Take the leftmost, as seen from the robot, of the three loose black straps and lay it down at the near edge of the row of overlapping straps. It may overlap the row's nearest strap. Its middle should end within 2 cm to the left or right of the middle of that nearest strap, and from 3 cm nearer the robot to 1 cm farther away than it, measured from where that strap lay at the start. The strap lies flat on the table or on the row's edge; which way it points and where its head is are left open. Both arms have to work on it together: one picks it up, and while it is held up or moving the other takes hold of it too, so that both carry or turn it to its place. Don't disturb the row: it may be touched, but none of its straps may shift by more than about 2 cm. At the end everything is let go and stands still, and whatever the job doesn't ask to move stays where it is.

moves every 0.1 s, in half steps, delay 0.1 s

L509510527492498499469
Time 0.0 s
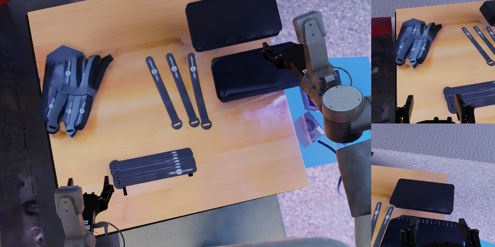C579 R551752344474562574594499534070e587707217 L447774272496559581600499506070e456687154

L518518552484494498469
L526512575486494499481
L519504555492496499500
L520508551490496498500
L525520555484492498500e502542561
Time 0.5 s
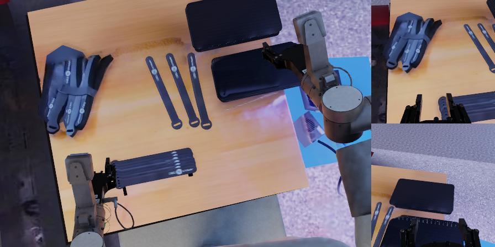C579 R551752344474562574594499534070e587707217 L450778282493568573599499510041e459695163

L532518571484492498500e504548577
L525510551490498498500
L528510548490496498500
L535520548484492498500
L546518563483490495500e520532590
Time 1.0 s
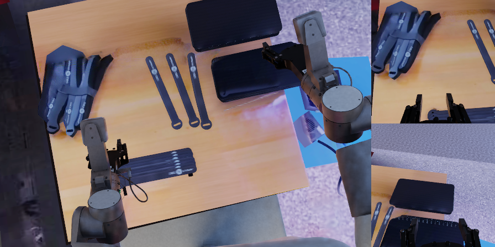C579 R551752344474562574594499534070e587707217 L456783294490578562599500516041e462703177

L529510546488494497500e496522563
L532510545490496498500
L541520544486492497500
L554522554485490494500
L533514537489494496500e505508564
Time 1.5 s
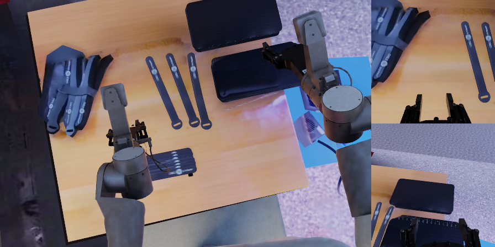C579 R551752344474562574594499534070e587707217 L466788305488586550597500524041e468708196

L537514532489494496500e499504562
L542520536487492501500
L561518542486492497500
L545510533491494496500
L530508527496496500500
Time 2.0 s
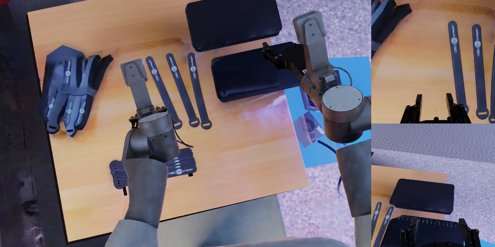C579 R551752344474562574594499534070e587707217 L477792313488591538595499531041e472708213

L533510520496496499500
L530510516496496499500
L523506513496496500500
L519504512
L514504512
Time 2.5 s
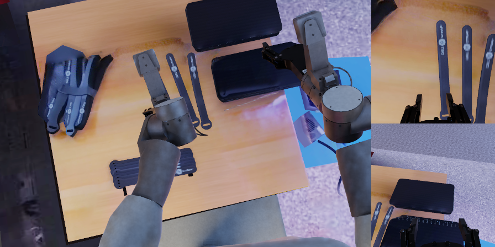C579 R551752344474562574594499534070e587707217 L484795317487593534593500536041e470707223

L512504509498498499500
L510502506
L510500508
L510504506499498502500e484494524
L511504504e483494526
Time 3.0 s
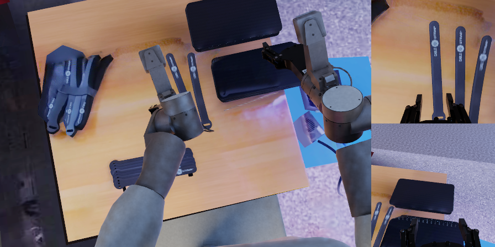C579 R551752344474562574594499534070e587707217 L488796319488594533593499537041e469706228

L499500508
L497500503
hold
hold
hold
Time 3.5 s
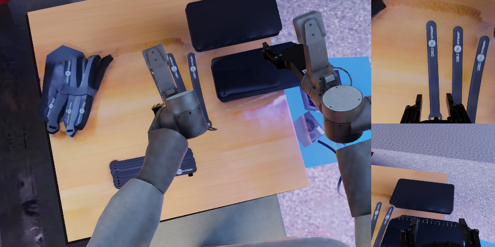C579 R551752344474562574594499534070e587707217 L489796319487594533593500537041e468705231

hold
L499504497498500499500
L500508496
L498510495500498500500
L497510497e481498510
L500512496e477496515
L492510503
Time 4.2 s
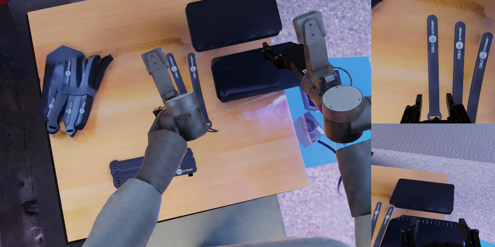C579 R551752344474562574594499534070e587707217 L489798318487594532592499539041e466705232

L497510503
L499508502
L502504501
L503502503e485494516
L504504501e482494519
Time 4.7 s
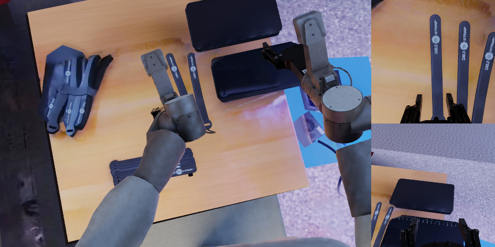C579 R551752344474562574594499534070e587707217 L489800318487594532592500539041e465705233

L493502506
L497504503
L499504502
L502504501
L502504501e490494513
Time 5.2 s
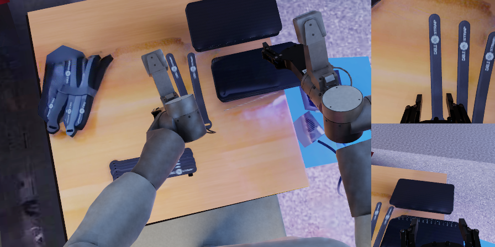C579 R551752344474562574594499534070e587707217 L488801318486594532592500539041e462704236

L500500500
L500500500500500500500
hold
hold
hold
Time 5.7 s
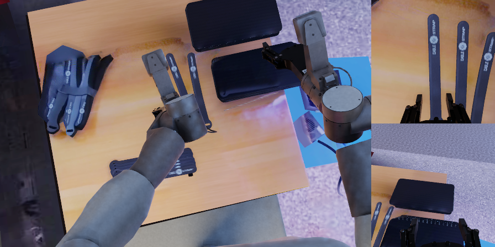C579 R551752344474562574594499534070e587707217 L489801319487594532592500539041e461703237

L503502499500500500492
L503502499500500500492
L501502498500500500491
L500504500500500500495
L500504500500500500484e492496510
L498504499500500500484e490496509
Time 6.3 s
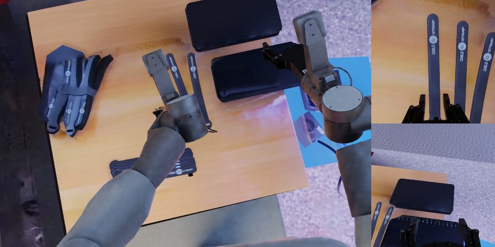C579 R551752344474562574594499534070e587707217 L489802319487594532592499540027e461703237

L496502499499502502485
L494502498499502502485
L494502498500500500492
L494502498500500500492
L497502497499500502492
